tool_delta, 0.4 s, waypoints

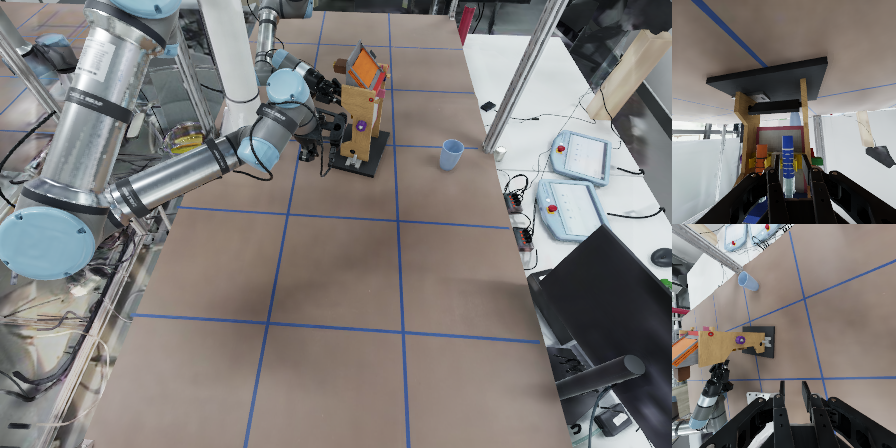R -54 664 727, 13 89 44, -25 45 -86, 29. L 29 831 1179, 82 26 -51, 53 0 85, 36. Camera 1008, 0 82 58, 100 0 0

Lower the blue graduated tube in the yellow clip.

R500500500500500500499 L499498523498500500499
